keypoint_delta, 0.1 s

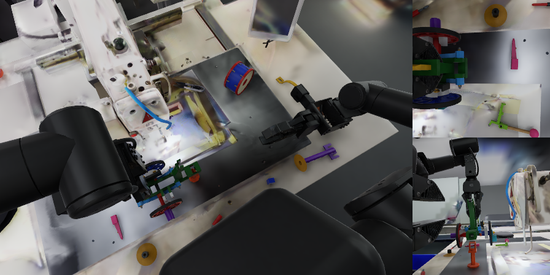R 171 603 257, -93 -8 -36, -6 100 -8, 28. L -167 605 111, -1 100 2, -47 -3 88, 16. Camera 757, 0 92 39, 100 0 0

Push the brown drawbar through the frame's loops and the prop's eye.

R500500500501496501500505500 L500506499506500486491500515
